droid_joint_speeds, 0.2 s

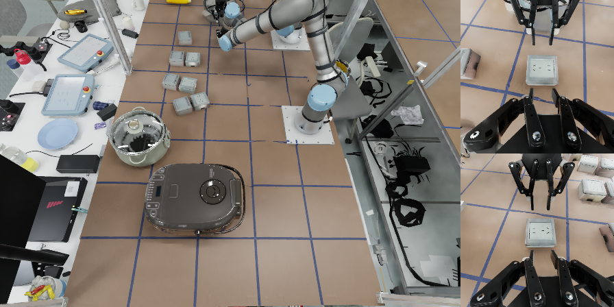R joints 57 -75 116 -109 -67 -138, 469 -402 63, -9 49 -87, 99 17 0, 43. L joints -129 -128 -95 -24 71 38, 444 -263 63, 8 -49 -87, -99 -17 0, 44. Camera 469 1124 1033, -4 -48 -87, -100 0 5

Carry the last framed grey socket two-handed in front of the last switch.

[0.01, 0.05, 0.05, -0.10, 0.00, 0.01, 0.50, -0.01, -0.07, 0.01, 0.06, 0.00, -0.01, 0.50]
